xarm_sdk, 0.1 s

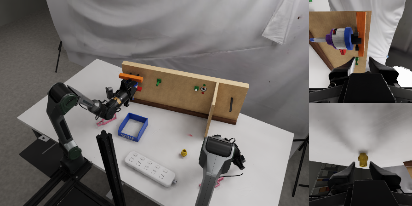R 432 -345 40, 50 -48 -72, 69 73 -1, 41. L 413 250 227, 100 -1 1, -1 0 100, 39. Camera -314 -331 1018, 60 38 -70, 53 -85 0
right.set_servo_cartesian([432.0, -345.2, 40.3, -179.5, 44.1, 137.1])
right.set_gripper_position(347)
left.set_servo_cartesian([412.6, 250.1, 226.9, 89.5, -0.1, 89.3])
left.set_gripper_position(332)

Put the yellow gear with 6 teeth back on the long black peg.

right.set_servo_cartesian([437.2, -346.7, 40.3, -180.1, 44.7, 137.0])
right.set_gripper_position(340)
left.set_gripper_position(339)
